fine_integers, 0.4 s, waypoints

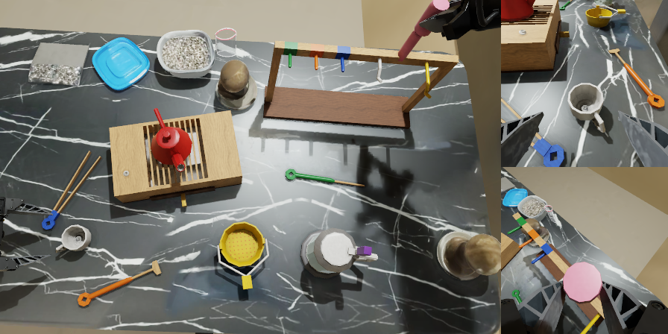R 604 -312 342, 43 38 -82, 67 -74 1, 30. L 250 395 65, 11 -76 -64, -99 -15 0, 82. Camera 164 3 854, 30 -3 -95, 3 -100 4
60417,-31247,34161,-26191,-10184,-8287,2957,25013,39474,6512,18448,-15873,8614,8206

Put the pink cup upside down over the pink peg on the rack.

60612,-31172,33436,-26128,-10275,-8390,1712,25008,39473,6494,18444,-15884,8615,8260
